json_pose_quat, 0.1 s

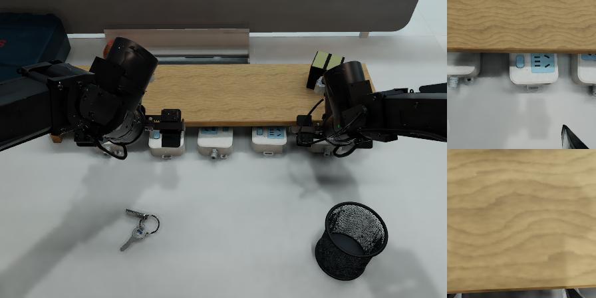R 469 -211 29, 56 -2 -83, -4 -100 0, 69. L 392 143 125, 55 1 -83, 0 -100 -1, 87. Camera -37 0 607, 64 0 -77, -1 -100 0
{"right": {"position": [0.469, -0.211, 0.029], "rotation": [0.004, 0.956, -0.022, 0.293], "gripper": 0.069}, "left": {"position": [0.392, 0.143, 0.125], "rotation": [0.006, -0.957, 0.003, -0.289], "gripper": 0.087}}

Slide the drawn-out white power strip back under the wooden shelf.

{"right": {"position": [0.472, -0.211, 0.029], "rotation": [0.004, 0.957, -0.018, 0.289], "gripper": 0.088}, "left": {"gripper": 0.088}}
